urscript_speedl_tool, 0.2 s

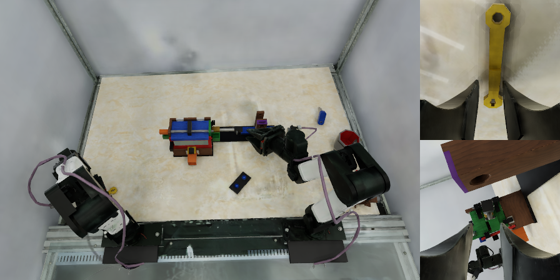R 118 849 525, -56 29 78, -2 93 -36, 34. L -434 944 330, -18 98 -11, -51 0 86, 28. Camera 963, -3 86 51, 100 4 0

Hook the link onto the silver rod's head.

speedl(in_tool([-0.002, 0.000, 0.000, 0.00, 0.00, 0.00]), a=5) # right
rq_move(160) # right
speedl(in_tool([0.001, -0.004, 0.005, 0.00, 0.00, 0.00]), a=5) # left
rq_move(180) # left
